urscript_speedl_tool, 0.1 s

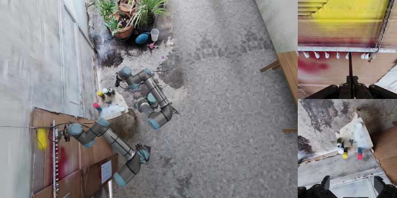R -320 1370 501, -46 89 4, -15 -3 -99, 87. L -664 1190 -10, -63 77 -11, -17 0 98, 7. Camera 2235, 0 97 23, 100 0 0

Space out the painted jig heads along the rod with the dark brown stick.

speedl(in_tool([0.000, 0.000, 0.000, 0.00, 0.00, 0.00]), a=5) # right
rq_move(1) # right
speedl(in_tool([-0.028, 0.015, -0.027, 0.00, 0.00, 0.00]), a=5) # left
rq_move(254) # left
